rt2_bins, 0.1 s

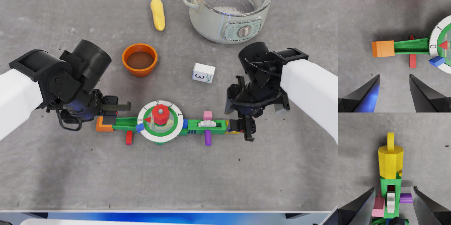R 321 -152 67, -2 25 -97, -100 -1 1, 44. L 283 154 136, 21 -8 -97, -2 -100 7, 36. Camera 4 -1 706, 46 0 -89, 3 -100 2

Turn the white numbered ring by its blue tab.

0 128 128 128 128 128 128 127 129 123 126 132 130 114 159
